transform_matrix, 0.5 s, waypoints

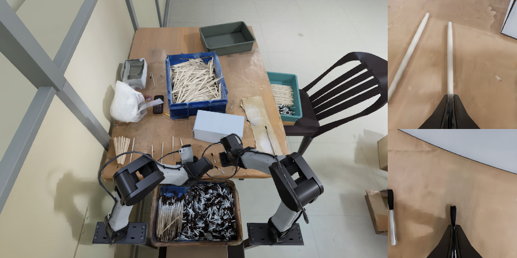R 331 -144 14, 42 11 -90, 23 -97 -1, 4. L 332 58 13, 78 20 -59, 25 -97 0, 5. Camera -98 -2 952, 54 2 -84, 1 -100 -2
right matrix: 0.879 0.234 0.416 0.331 0.206 -0.972 0.111 -0.144 0.430 -0.011 -0.903 0.014; gripper: 0.004
left matrix: 0.572 0.247 0.782 0.332 0.142 -0.969 0.202 0.058 0.808 -0.004 -0.589 0.013; gripper: 0.005

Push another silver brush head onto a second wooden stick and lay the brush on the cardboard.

right matrix: 0.875 0.139 0.463 0.341 0.109 -0.990 0.092 -0.141 0.471 -0.029 -0.882 0.073; gripper: 0.000
left matrix: 0.580 0.196 0.791 0.338 0.165 -0.979 0.121 0.058 0.798 0.060 -0.600 0.051; gripper: 0.000
